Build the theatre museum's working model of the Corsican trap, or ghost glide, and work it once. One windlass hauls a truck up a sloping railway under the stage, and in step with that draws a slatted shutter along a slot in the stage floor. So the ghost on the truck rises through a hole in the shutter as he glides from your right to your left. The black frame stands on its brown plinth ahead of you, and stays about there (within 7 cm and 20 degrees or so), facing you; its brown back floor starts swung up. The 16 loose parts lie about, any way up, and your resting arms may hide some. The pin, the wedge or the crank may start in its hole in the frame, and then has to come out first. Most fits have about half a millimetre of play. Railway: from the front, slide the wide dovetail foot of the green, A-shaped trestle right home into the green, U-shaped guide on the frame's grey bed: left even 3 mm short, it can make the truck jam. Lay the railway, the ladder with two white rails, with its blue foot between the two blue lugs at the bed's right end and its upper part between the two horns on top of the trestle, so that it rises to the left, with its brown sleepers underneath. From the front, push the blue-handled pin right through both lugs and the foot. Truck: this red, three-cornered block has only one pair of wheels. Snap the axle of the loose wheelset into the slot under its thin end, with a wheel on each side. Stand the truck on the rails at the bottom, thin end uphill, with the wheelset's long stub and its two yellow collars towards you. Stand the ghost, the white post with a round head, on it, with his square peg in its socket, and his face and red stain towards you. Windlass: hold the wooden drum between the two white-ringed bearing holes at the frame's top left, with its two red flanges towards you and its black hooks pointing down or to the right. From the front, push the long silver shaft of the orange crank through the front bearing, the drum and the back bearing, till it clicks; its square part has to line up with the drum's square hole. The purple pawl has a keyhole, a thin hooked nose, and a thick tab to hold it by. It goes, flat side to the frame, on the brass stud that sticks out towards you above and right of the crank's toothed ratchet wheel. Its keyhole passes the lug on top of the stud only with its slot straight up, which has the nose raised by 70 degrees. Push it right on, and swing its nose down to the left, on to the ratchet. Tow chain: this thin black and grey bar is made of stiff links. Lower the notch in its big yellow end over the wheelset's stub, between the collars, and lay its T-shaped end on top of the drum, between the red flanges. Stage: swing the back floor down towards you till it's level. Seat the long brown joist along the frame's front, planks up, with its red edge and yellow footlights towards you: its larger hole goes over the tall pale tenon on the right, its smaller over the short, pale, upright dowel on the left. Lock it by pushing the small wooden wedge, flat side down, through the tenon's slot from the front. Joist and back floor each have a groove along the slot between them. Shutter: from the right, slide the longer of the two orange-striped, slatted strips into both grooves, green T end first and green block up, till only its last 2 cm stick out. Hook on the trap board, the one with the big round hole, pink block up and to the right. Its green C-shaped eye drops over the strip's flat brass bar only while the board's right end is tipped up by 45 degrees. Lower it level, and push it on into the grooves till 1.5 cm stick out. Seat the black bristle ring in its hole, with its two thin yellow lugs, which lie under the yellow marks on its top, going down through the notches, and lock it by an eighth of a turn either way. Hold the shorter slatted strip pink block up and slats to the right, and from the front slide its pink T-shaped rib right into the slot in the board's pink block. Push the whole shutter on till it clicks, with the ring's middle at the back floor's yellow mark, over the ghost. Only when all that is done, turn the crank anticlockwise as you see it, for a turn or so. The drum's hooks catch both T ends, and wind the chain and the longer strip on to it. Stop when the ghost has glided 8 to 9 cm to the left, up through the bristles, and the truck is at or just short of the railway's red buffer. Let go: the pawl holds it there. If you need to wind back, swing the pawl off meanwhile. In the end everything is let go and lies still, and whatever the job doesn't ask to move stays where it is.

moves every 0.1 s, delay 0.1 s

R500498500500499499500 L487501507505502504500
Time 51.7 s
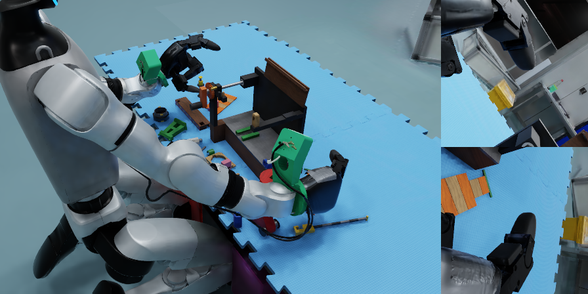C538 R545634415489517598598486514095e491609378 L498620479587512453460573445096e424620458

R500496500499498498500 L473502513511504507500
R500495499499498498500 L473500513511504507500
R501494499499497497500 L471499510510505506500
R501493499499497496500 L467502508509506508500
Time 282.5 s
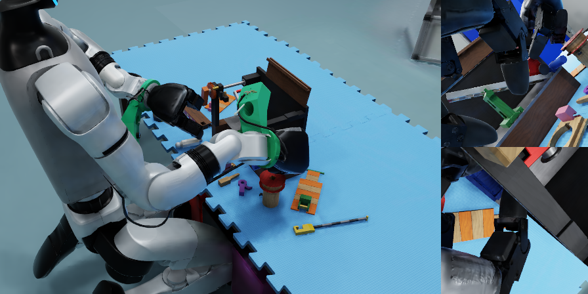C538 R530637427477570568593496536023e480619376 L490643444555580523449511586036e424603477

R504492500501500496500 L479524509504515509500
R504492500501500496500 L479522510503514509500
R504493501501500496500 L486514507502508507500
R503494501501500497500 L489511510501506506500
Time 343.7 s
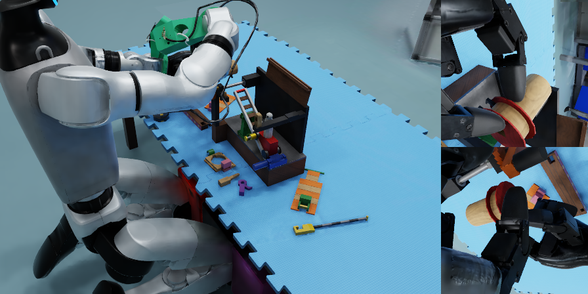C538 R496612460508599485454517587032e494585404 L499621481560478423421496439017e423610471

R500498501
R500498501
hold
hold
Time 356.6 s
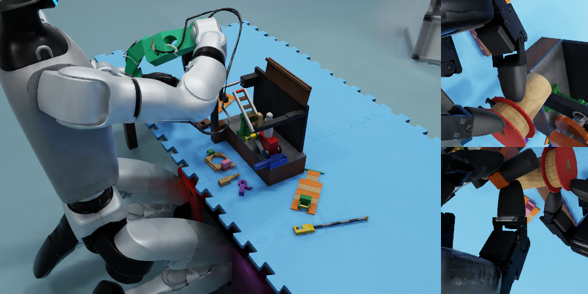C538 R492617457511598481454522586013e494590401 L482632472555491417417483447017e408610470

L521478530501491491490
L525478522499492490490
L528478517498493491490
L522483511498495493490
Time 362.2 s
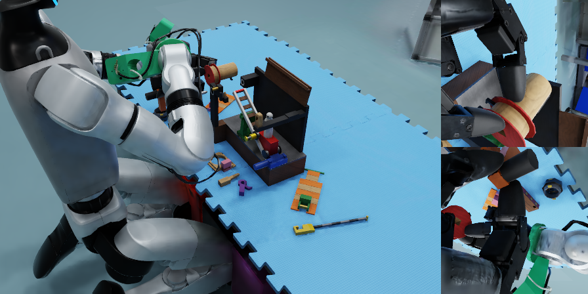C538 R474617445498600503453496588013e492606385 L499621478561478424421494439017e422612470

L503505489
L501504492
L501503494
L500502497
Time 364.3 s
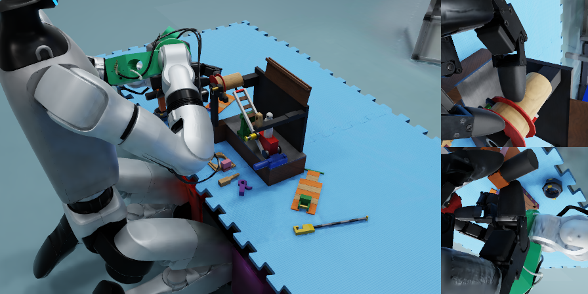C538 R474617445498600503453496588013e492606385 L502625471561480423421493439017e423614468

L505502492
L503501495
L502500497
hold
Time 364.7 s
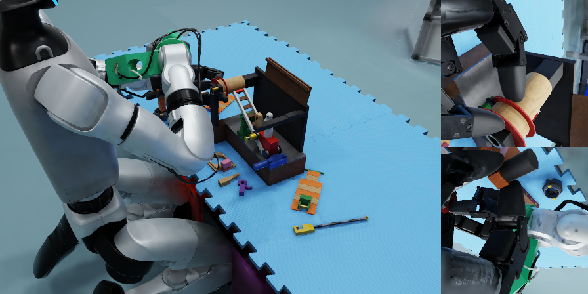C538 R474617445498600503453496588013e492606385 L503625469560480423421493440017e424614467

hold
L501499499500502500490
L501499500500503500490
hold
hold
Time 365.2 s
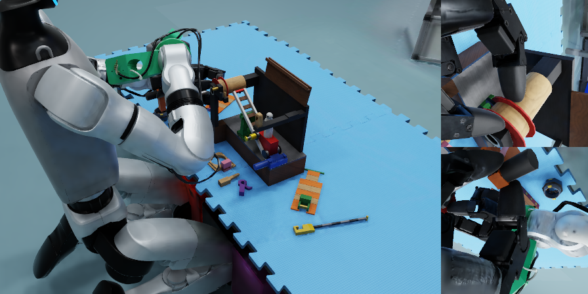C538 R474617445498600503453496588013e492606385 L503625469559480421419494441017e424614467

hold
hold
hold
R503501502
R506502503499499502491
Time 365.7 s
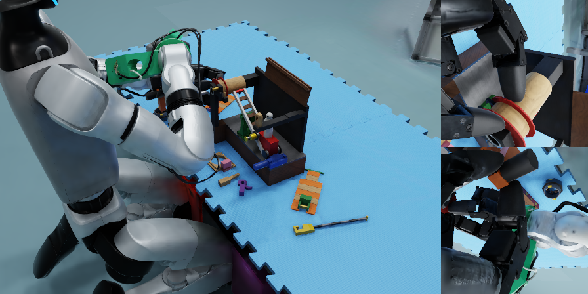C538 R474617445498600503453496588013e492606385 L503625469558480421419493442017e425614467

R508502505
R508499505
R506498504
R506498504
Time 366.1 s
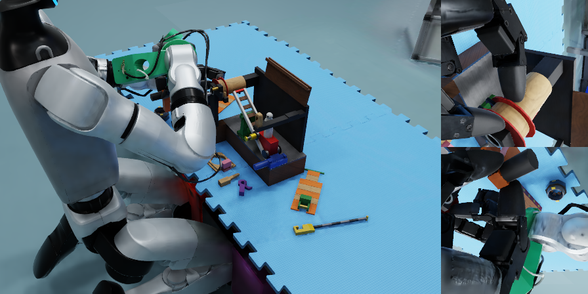C538 R476618446496600502454497589013e493605386 L503625469558480421419494442017e425614467

R507498505
R506497504
R504497503
R502497501
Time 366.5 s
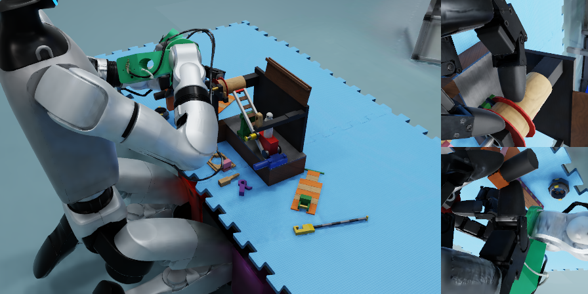C538 R478618447497600502453497588013e493604386 L503625469558480421419494442017e425614467

R501497501
R501497501
R501497501
R500498501
hold
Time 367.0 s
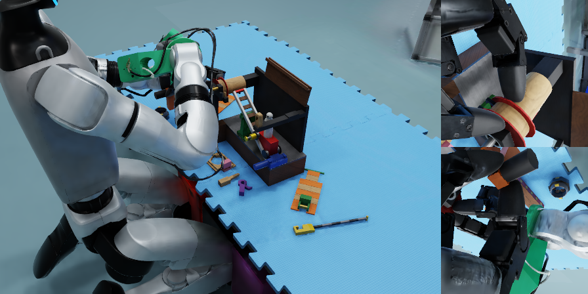C538 R478618447496600502453496588013e494604386 L503625469558480421419494442017e425614467

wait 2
R503500502
R505500504
R507499505
R506500504
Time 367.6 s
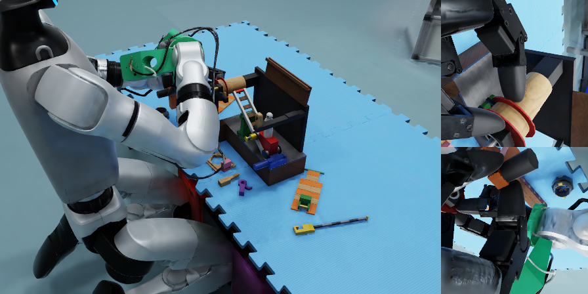C538 R480618448496600502454497589013e494603387 L503625469558480421419494442017e425614467

R506500504
R506500504
R504499503
R502500502
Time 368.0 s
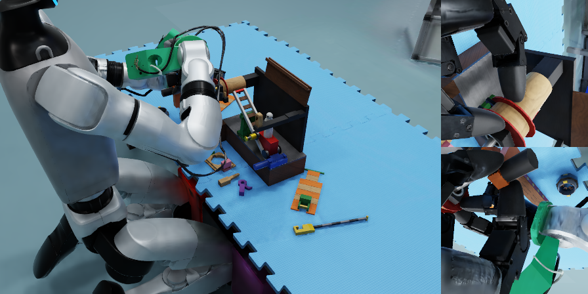C538 R482618449496600502454496589013e494602387 L503625469558480421419493442017e425614467

hold
hold
hold
hold
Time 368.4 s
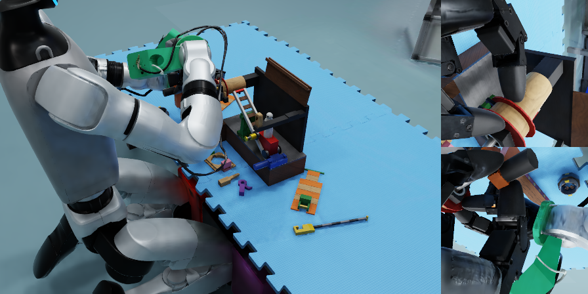C538 R482618450496600502454496589013e495602388 L503625469558480421419493442017e425614467

R502499502
R505499503
R507499504
R507500505
R507500505
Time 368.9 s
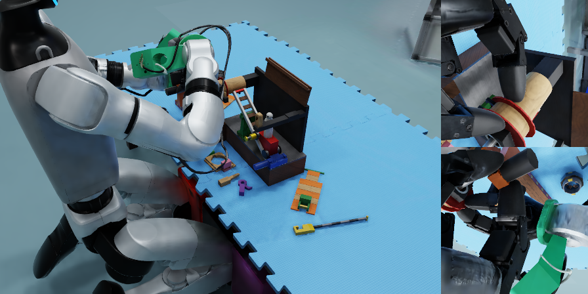C538 R484618451496600502454496589013e495601389 L503625469558480421419493442017e425614467

R507500505
R507499504
R507499504
R508499505
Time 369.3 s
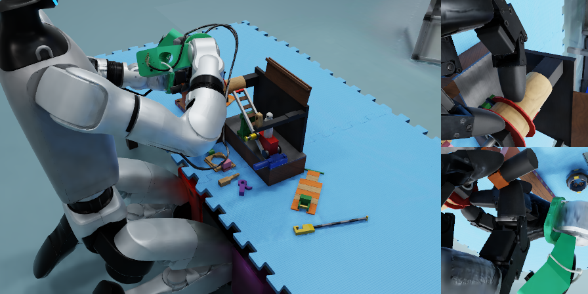C538 R487618452496600502454496589013e495599390 L503625469558480421419493442017e425614467

R508499505
R508499505
R507499504
R507499504
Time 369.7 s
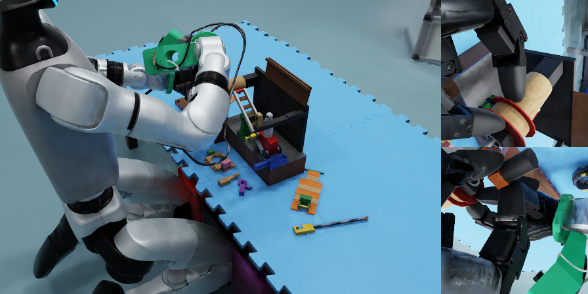C538 R489618454496600502454497589013e496598392 L503625469558480421419493442017e425614467

R507499505
R505499504
R505499503
R505499504
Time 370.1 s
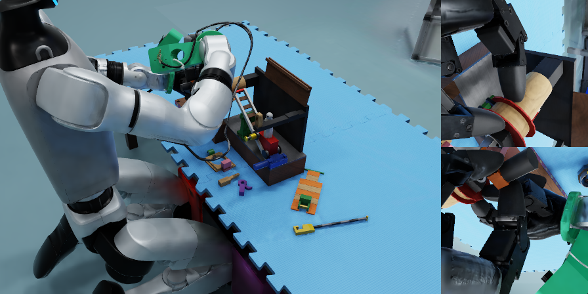C538 R491618455496600502453497588013e496596393 L503625469558480421419493442017e425614467

R504499504
R502500502
hold
hold
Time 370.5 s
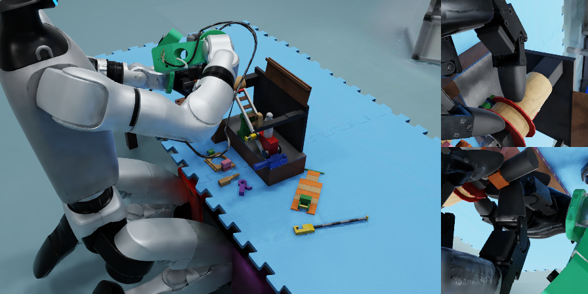C538 R493617456496600502454496589013e496596394 L503625469558480421419494442017e425614467

hold
hold
L500500500500500499490
hold
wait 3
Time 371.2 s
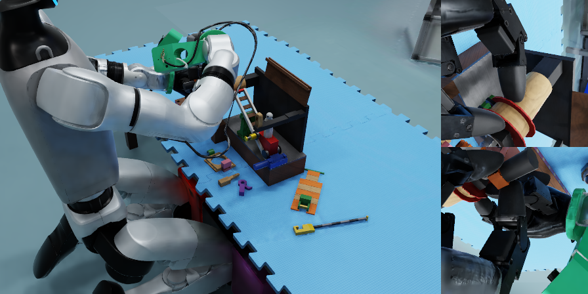C538 R493617456496600502454496589013e496596394 L503625469558480421419494442017e425614467

R502499501
R504499501500500501492
R506499502
R507499502501500502492
R508499503
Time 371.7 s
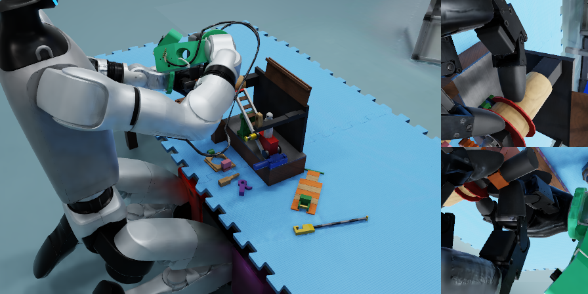C538 R494617456495600503453495588013e496595395 L503625469558480421419494442017e425614467

R508499503
R506500502
R504500501
R504500501
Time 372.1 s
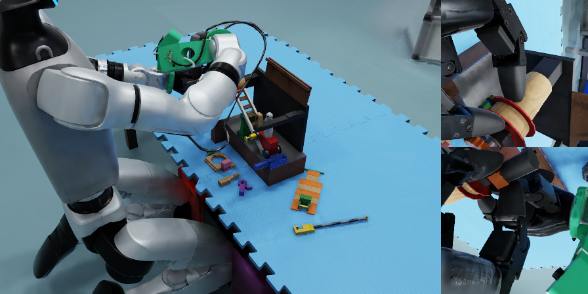C538 R495617457494600503451495587013e496593396 L503625469558480421419494442017e425614467

R504500501
R504500501
R504500501
R504500501
R504500501
R504500501
R504500501
R504500501
R504500501
R504500501
R502500500
R500500499500501500491
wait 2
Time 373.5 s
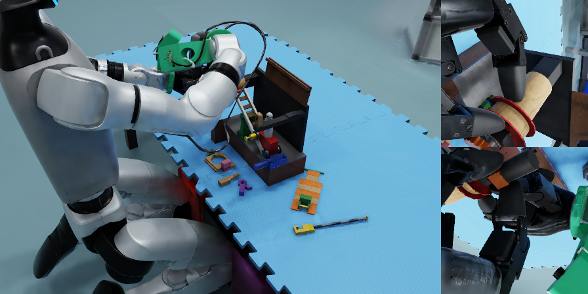C538 R495617457494600503451494587013e496594396 L503625469558480421419494442017e425614467

hold
hold
L500500500501501500490
L500501500501501499490
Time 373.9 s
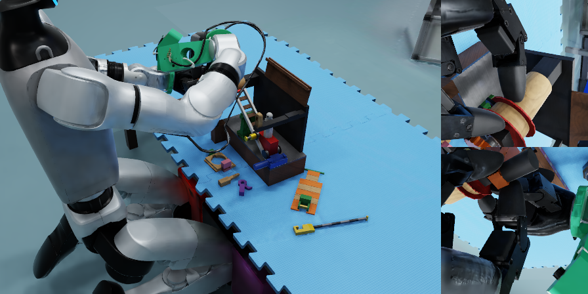C538 R495617457494600503451494587013e496594395 L503625469558480421419494442017e425614467

hold
hold
hold
hold
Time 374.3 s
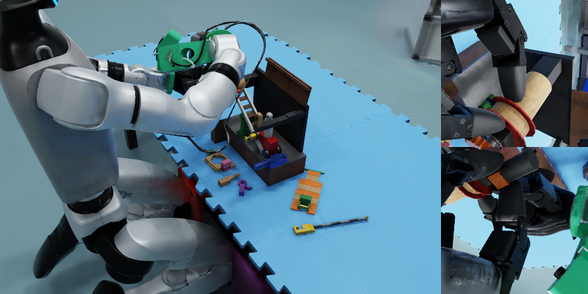C538 R495617457494600503452494587013e496594395 L503625469557480420418496443017e425614467

R501500500501500501491
R502501500502500502491
R504500501
R505500502
R504501502
R503500501
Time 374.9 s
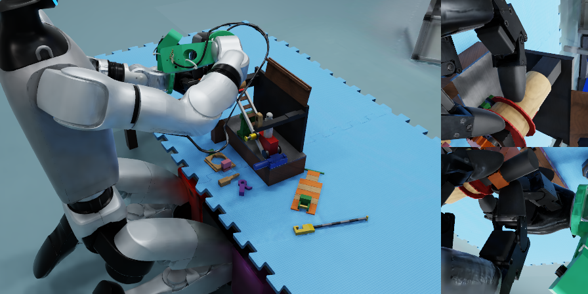C538 R495617457493600505450492586013e496594396 L503625469557480421418496442017e425614467

R502500501
R502500501
R502500501
R502500501
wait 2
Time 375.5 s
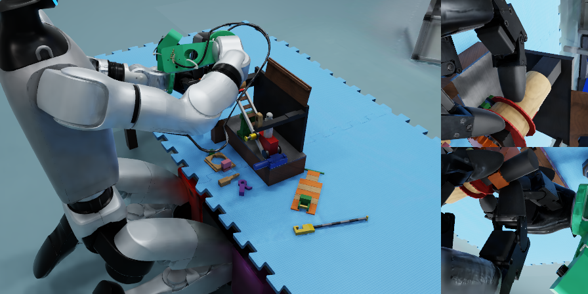C538 R496617457492600505451492587013e496593396 L503625469557480421418496442017e425614467

hold
hold
L500500500500500500514
L500500500500500500512
L500500500500500500509
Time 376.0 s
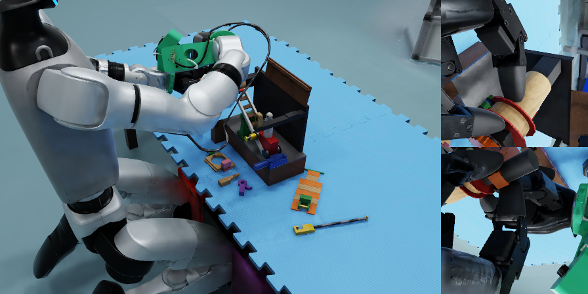C538 R496617457492600505451492587013e496593396 L503625469557480420418496443017e425614467

L500500500500500500505
L500500500500500500505
L500500501500500500505
L500500501500500500505
L500500500500500500505
L500500501500500500505
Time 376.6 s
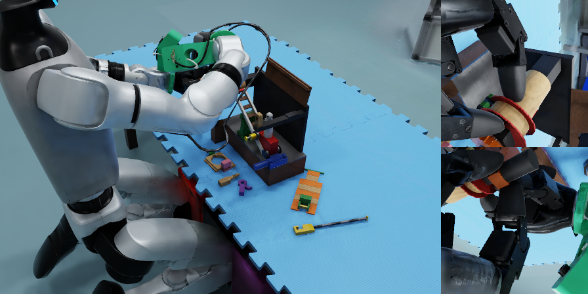C538 R496617457492600505452492587013e496593396 L503625469557479420418496443018e425614467

hold
R502500501
R504500502
R502500501
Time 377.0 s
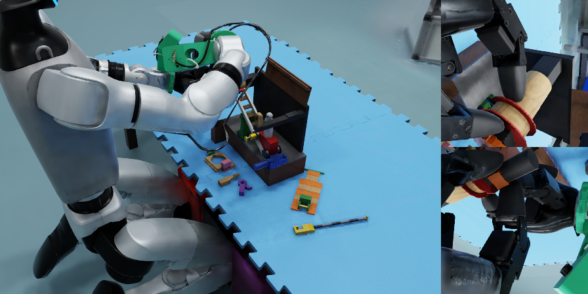C538 R496617457492600505452492587013e496593396 L503625469557480420418496443018e425614467

hold
hold
hold
R500500502494500496491
R499500503488500493491
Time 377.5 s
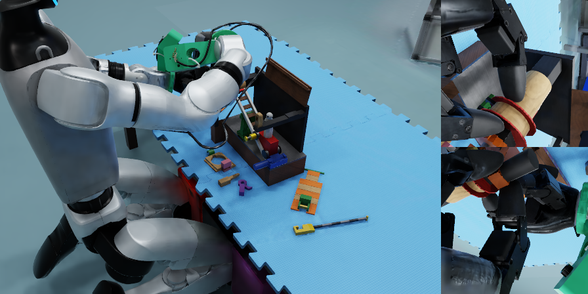C538 R497617457493600503451494587013e496592398 L503625469557480420418496443018e425614467

R500501502489501494491
R500501501495501498491
hold
hold
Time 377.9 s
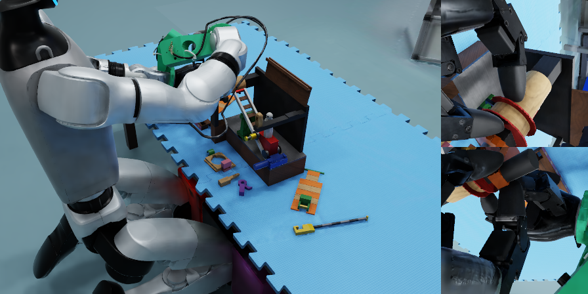C538 R496617458498600495451504587013e495590400 L503625469557480420418496443018e425614467

hold
hold
R500500500499500500514
R500500500499500500513
R500500500500500500509
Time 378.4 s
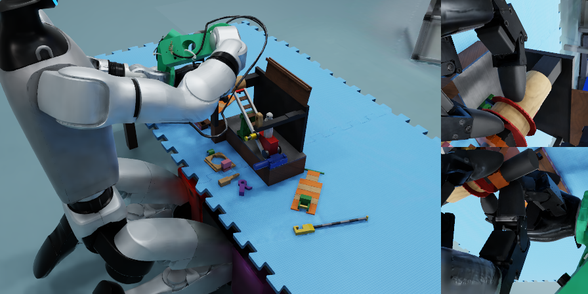C538 R497617459498600494453504588014e495590400 L503625469557480420418496443018e425614467

R499501499500499500506
R497500499500498500505
R497501499499498500505
R498501499499499500505
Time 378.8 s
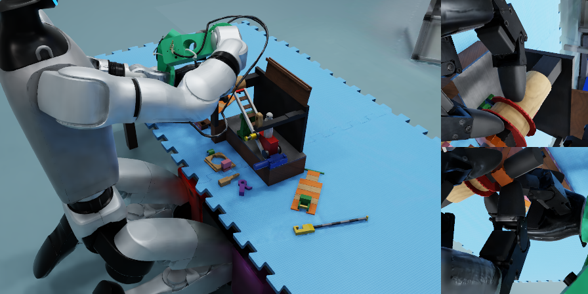C538 R497617458498600495453504588015e495590400 L503625469557480420418496443018e425614467

R499501499500499500505
hold
hold
hold
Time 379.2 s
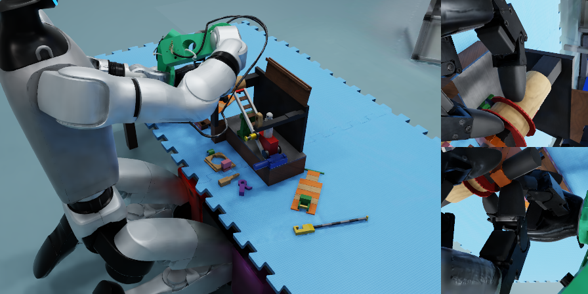C538 R497617458498600494452504588015e495590400 L503625469557480420418496443018e425614467

hold
R500493500 L497501503
R501485500 L495502507
R503483499501502502508 L493503510
R506484498504504505508 L492505511
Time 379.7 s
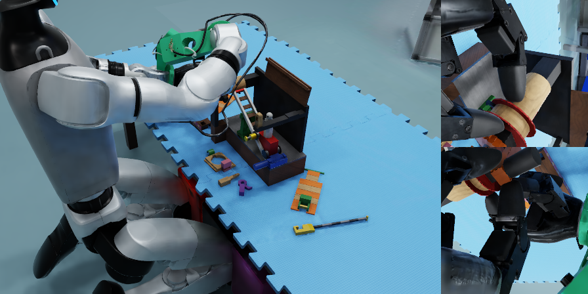C538 R497615458498600494452505587016e495589400 L502625470556480420418496443019e425614467

R509489496505507507507 L494503508
R510492494506508508506 L497502504
R511493492506509508506 L498501502
R511493491507509508505 L498501501
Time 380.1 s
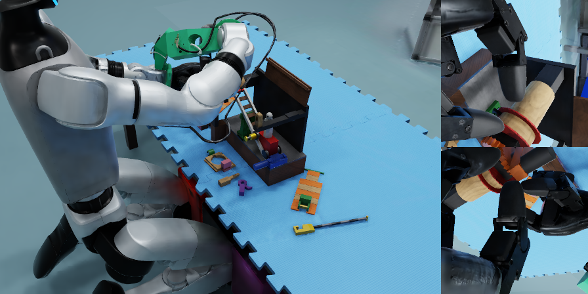C538 R500613455490599499459496591018e497591395 L501626473556480420418496443019e425614468

R513494488508511509505 L499501501
R514495486508512510505 L499501501
R517496481509514510505
R519496477509516510505
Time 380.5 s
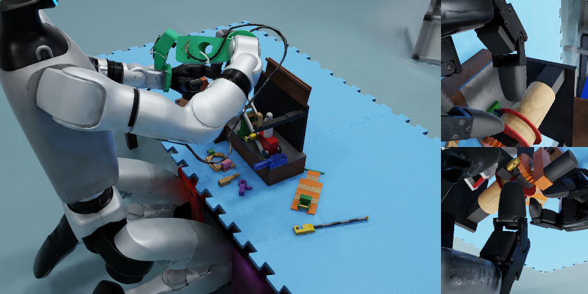C538 R505613449480598509474486596019e498595387 L501626473556480420418496443019e425614468

R520497471509518510505
R520497469509519509500
R513495480507513506500
R511495480506512504500
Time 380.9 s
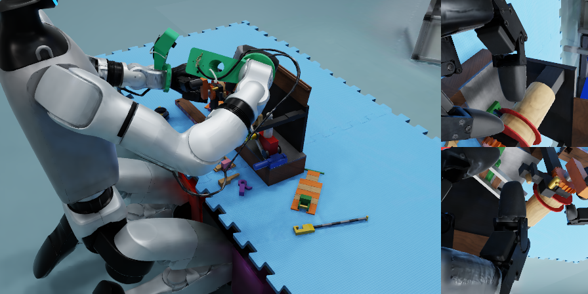C538 R511615438473594521497477597019e496600374 L501626473556479420418496443019e425614468

R511498476505514504500
R511502469504516505500
R508501473503515504500
R504502478503513503500
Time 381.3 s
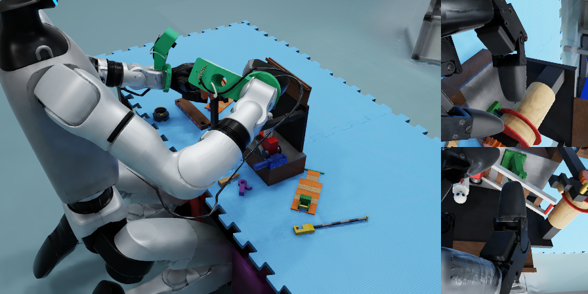C538 R513617429471592528514475596019e493603365 L501626473557479420418496443019e425614468

R502503482502511503500
R496508485501510504500
R493513486501511504500
R488517489501511505500
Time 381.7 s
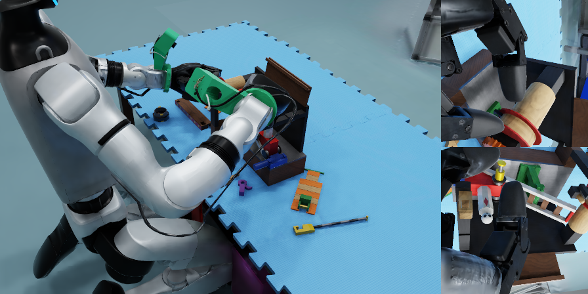C538 R511621423469589532527476593019e488605358 L500626473557480420418496443019e425614468

R486518492501511505500
R487517494500511505500
R489517495500510505500
R492516495500511504500
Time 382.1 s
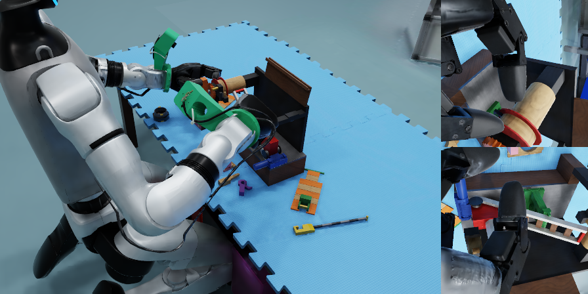C538 R505628421466586537541478589019e482609354 L500626473557480420418496443019e425614468

R494517495499512504500
R497517495499513504500
R499516495498512504500
R502516494498512503500
